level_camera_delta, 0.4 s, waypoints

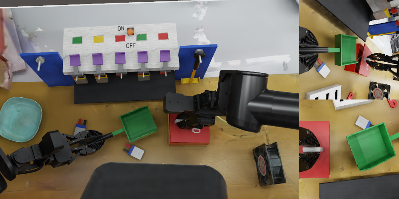R 98 1014 219, -32 95 0, 0 0 100, 10. L -154 1015 161, 77 55 32, 38 0 -92, 14. Camera 1104, 0 96 27, 100 0 0

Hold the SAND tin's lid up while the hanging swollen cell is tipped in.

R495513498500499485490 L486516520500507501486
